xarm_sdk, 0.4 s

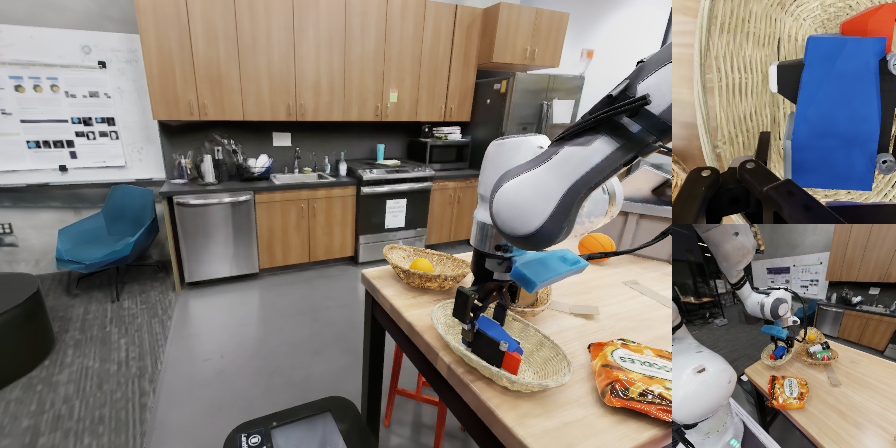R 398 21 44, 0 0 -100, -3 100 0, 82. Camera 78 488 415, 84 -43 -32, -46 -89 0
arm.set_servo_cartesian([398.1, 21.1, 44.0, 179.8, -0.2, -178.5])
arm.set_gripper_position(779)

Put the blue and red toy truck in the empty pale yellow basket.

arm.set_servo_cartesian([398.2, 19.9, 73.9, 179.8, -0.2, -178.5])
arm.set_gripper_position(777)
